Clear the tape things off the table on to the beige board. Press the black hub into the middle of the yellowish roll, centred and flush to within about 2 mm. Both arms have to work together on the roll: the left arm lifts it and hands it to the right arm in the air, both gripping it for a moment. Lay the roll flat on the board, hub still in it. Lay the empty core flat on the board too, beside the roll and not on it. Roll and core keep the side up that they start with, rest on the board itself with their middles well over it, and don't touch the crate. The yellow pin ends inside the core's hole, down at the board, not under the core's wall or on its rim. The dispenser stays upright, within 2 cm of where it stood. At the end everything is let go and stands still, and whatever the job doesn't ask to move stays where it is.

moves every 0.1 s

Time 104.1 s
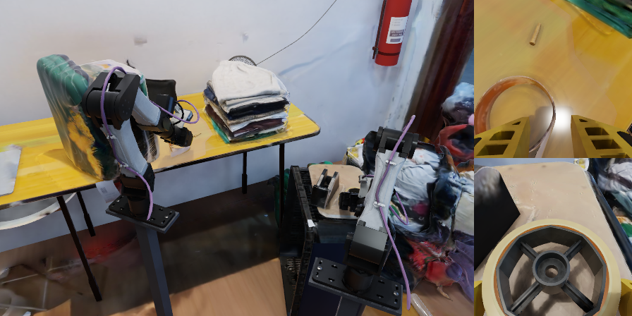C535 R610707481510548587599502488090 L454669517528568568592501461027

R508496501503505498490
R507496500503504498490
R507496500503504498490
R507496500503504498490
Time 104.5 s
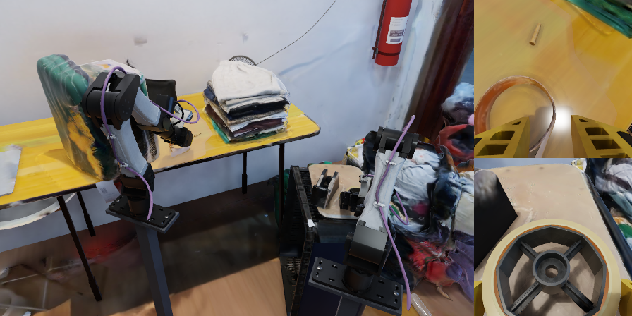C535 R610707481511547588599502486090 L454669517528568568592501461027

R506497500502503498490
R504498500501502498490
R503498499
hold
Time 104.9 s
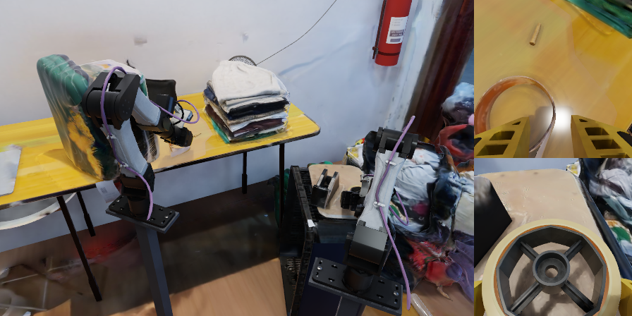C535 R612706481514545588599500484090 L454669517528568568592501461027

hold
hold
R500501498
hold
hold
R499501499
R498501499
R499501499
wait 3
R499506500 L504506504498501500500
R500511500 L506510508496502501500
R500511500 L506509508497502501500
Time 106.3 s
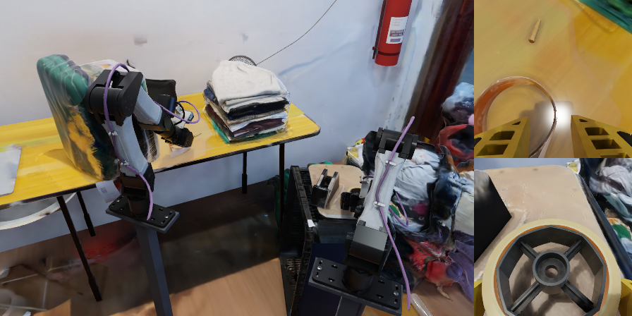C535 R611708480514547587599501484090 L454672519527570566592501461027

R501511502 L507507507498502500500
R503505506 L507506505498502500500
R504503508504500498490 L507507506498502500500
R504500507504500498490 L506504504
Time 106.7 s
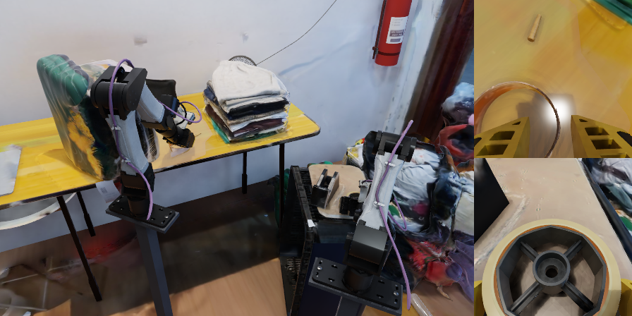C535 R611711480514548587599501484090 L454674521527573563592500461027

R504500506503500498490 L506504501499502500500
R504499507503500499490 L506505501498502500500
R504501507503500498490 L506507501
R503502506503500499490 L506507500498502500500
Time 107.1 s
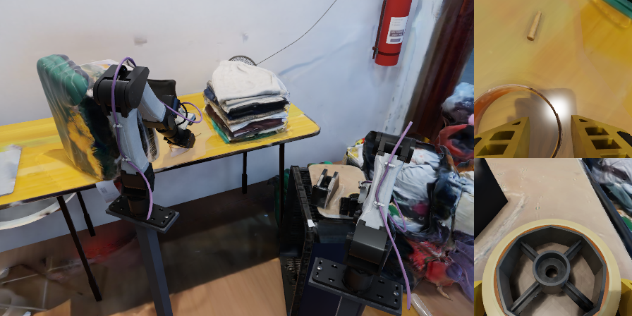C535 R611713480514547587599501484090 L454676522526574562592500461027

R503502506503500499490 L506507498
R503501505 L506503499
R503501505 L506501499
R502501504 L506500499
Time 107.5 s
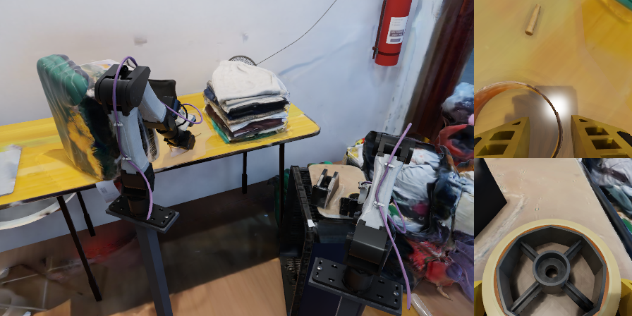C535 R611713480514546588599501484090 L454677522526575561592499461027

R502501504 L506500499
R502500504 L506500499
R502500504 L506500499
R502500503 L505501499
L503501499
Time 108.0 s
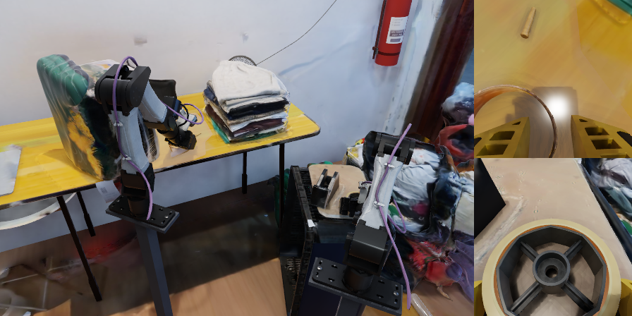C535 R612713481514545588599500484090 L456677522527575561592499460027

L501501499
hold
hold
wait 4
R500500500500500500514 L500501499499500500474
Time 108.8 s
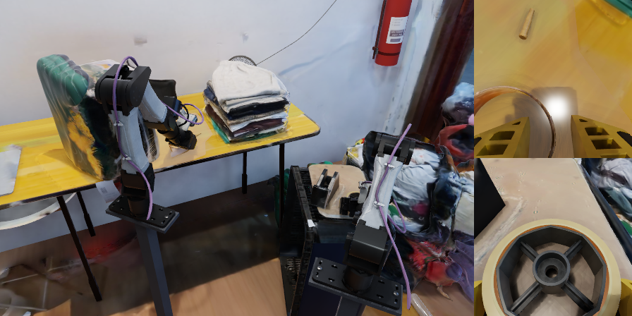C535 R612713481514545588599500484090 L456677522528574561591499459018

L500501499499500501474
L500501499499500501491
hold
hold
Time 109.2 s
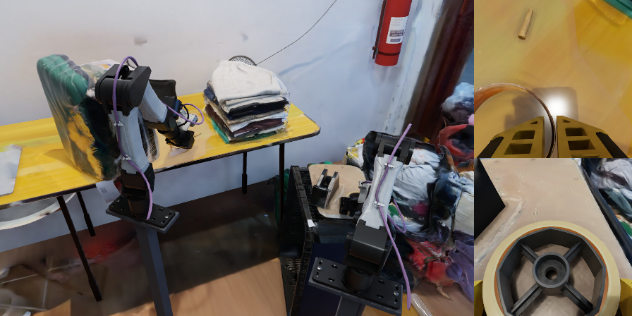C535 R612713482514545588599500484092 L456677522528574561591499459005

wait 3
R498495489 L500488498499501500496
R497490480 L501475497
R494481476 L509470488500507500496
R494468483501498499500 L516469480501513500496
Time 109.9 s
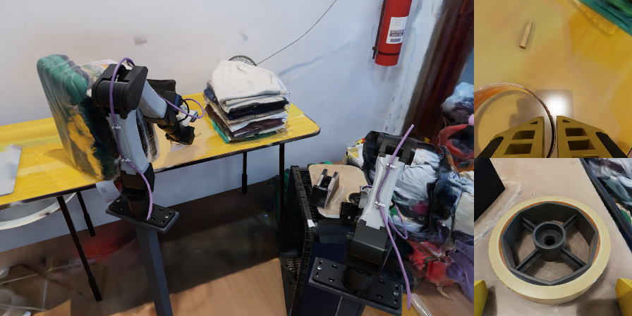C535 R611714475515548586598501482092 L457673522528575560591499458005

R487457495502494498500 L524479468500519500496
R482452502502490498500 L527489462498523500496
R472459501499486498500 L530493459498525500496
R463469497496483499500 L530495456498526500496
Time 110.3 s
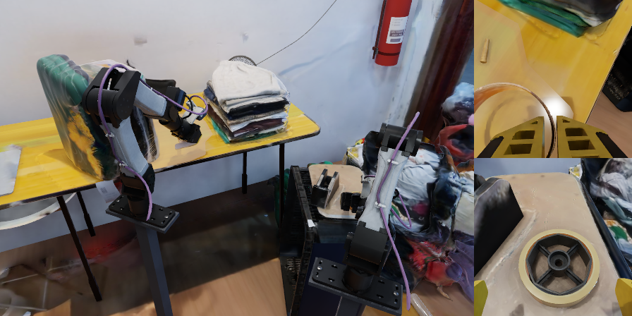C535 R608699474511544589599499488092 L467666513541573554579500439005

R454477494493480500500 L530498454497526500496
R452479492492479500500 L528500452497527500496
R453479491492480499500 L527503451497527501496
R453479489492480499500 L526504451496527501496
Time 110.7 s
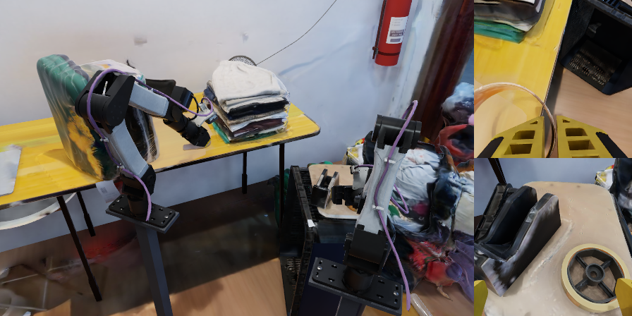C535 R598692474498547588600498503092 L476663504552573543563501422005

R452481488491480499460 L526504451497526501496
R453482486491480499460 L526503452497526500496
R453483485491480499460 L526501453497526500496
R453484483490480499475 L525501454497526500496
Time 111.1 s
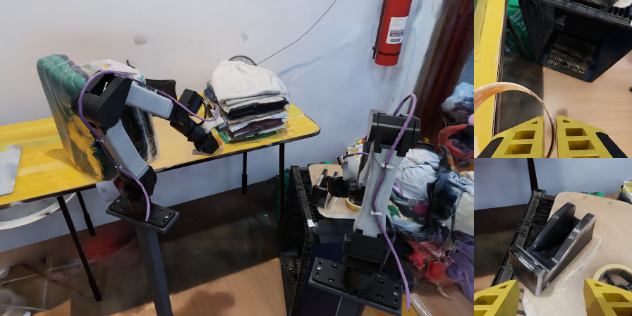C535 R586683474485549586598495520044 L486664492561575527540500408005

R453485482490480499484 L525499455498526500496
R453484482490480499500 L527497457498526499496
R455482484491480498500 L528495460498525499496
R456479487492480498500 L528495461498525499496
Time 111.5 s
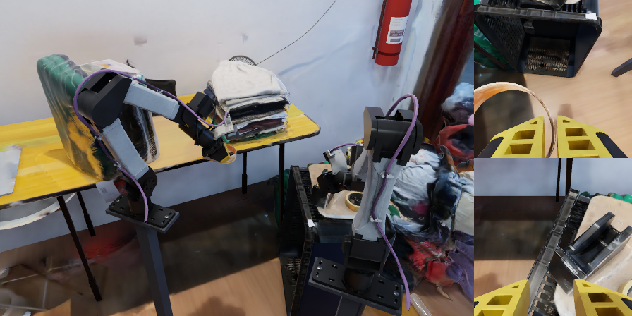C535 R572676471470556577592495539029 L497663478566575508512500401005

R456477488493480498500 L527497460498525500496
R456477486493480498500 L525498459498525500496
R456477485493480497500 L525498460497526500496
R457476484493480497500 L525498460497526500496
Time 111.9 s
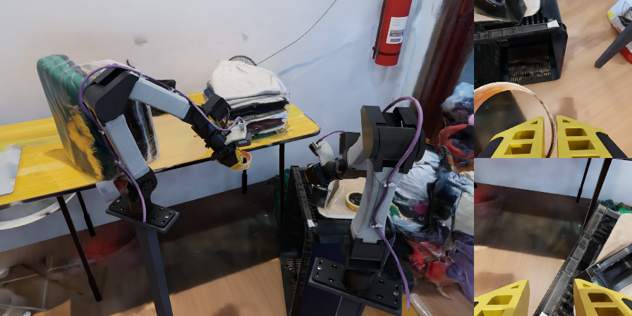C535 R560669471459559569583494555029 L507663467565575491486501401005

R458475484494480497500 L525497460497526500496
R458474483494481497500 L524497459497525500496
R459474482494481497500 L523497462497522500496
R462475482494482497500 L521498466497517501496
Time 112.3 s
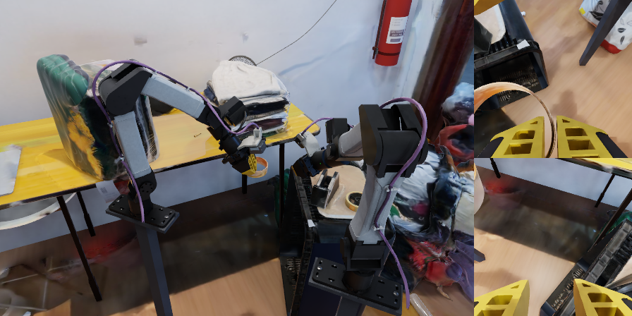C535 R548662470450563559572493569029 L517662456561575476462501407005

R471479483495485497500 L514499474497512501496
R476482483496487498500 L508499482497507501496
R479484483496488498500 L504500488496503502496
R479483484497489499500 L503500491496502502496
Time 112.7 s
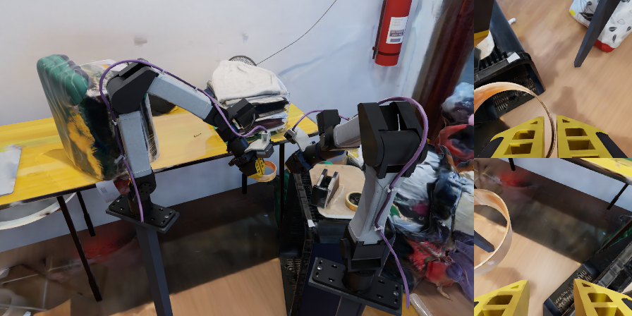C535 R542659468447566553566493575029 L521661452560575472456502410005

R480482486498490499500 L503501492496501502496
R483484486498491499500 L501501493497501502496
R487486487498493500500 L500501493497500502496
R488486488499493500500 L499500495497500502496
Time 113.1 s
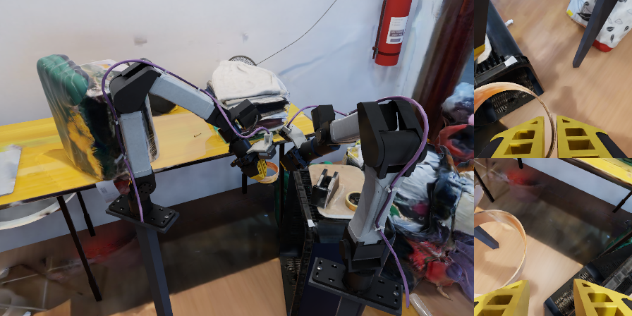C535 R538657468445568549561493579029 L523662450559575471454501411005

R488486488499493500500 L498500497497499501496
R486485488499492500500 L498500498497499502496
R486484489499492500500 L498501498497499502496
R489487489499493500500 L498501498497499502496
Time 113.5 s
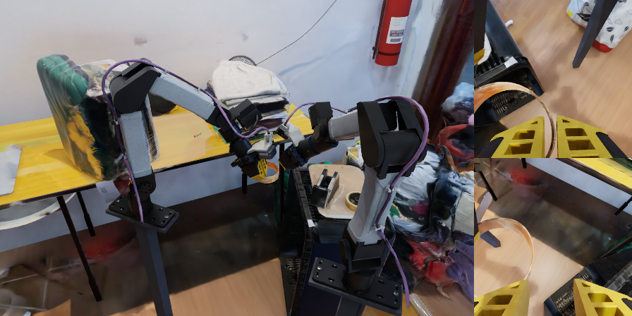C535 R536655467444568547558492581029 L523661450559575470454501411005

R491490488499495500500 L497501498497499502496
R493493488498495501500 L497501498497499501496
R493493488498496501500 L498500498
R494492488498496501500 L498500498
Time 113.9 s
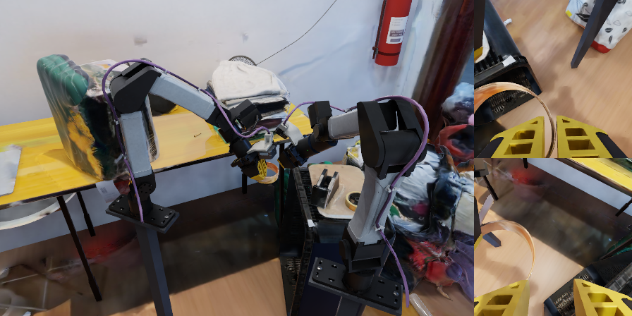C535 R536654467443568546557492582029 L523662450559575470455499411005

R494492489498496501500 L498500499
R494492491499496501500
R496491494
R498492497
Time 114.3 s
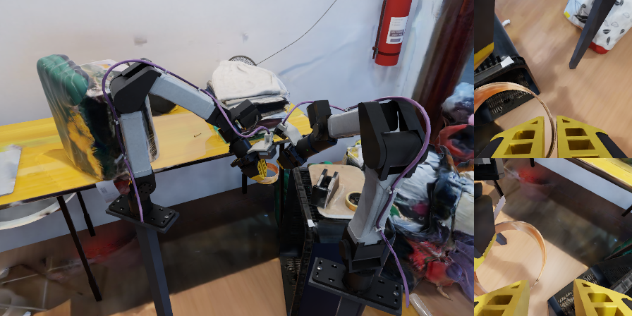C535 R534653465441569543555494584029 L523661449558575469454498411005

R499496499
hold
hold
hold
R493506504499499499500
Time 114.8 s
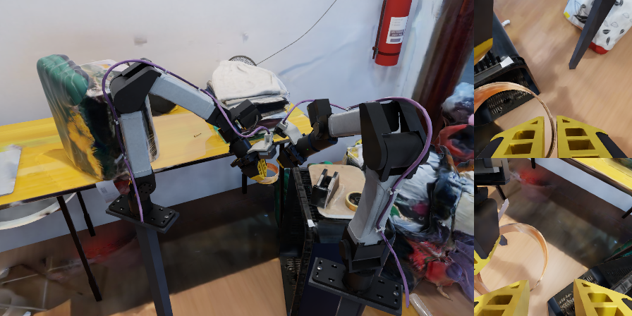C535 R534652464441568543554494584029 L523661449559575469454498411005

R488510507497497499500
R488512508497497499500
R490519508495498499500
R492523505494499498500
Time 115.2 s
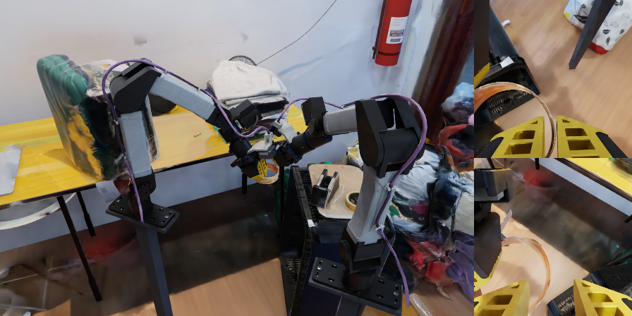C535 R530653466439569540551494586029 L523661449558575469454498411005

R491520506495498498500
R494516506496499499500
R497516506496500499500
R497517505496500499500
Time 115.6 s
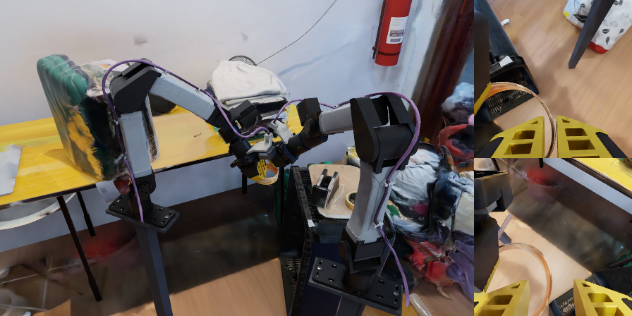C535 R528654467439569538549496587029 L522662449558575468454498411005

R495519505495499498500
R495517504496499499500
R496517503496500499500
R498517502496500499500
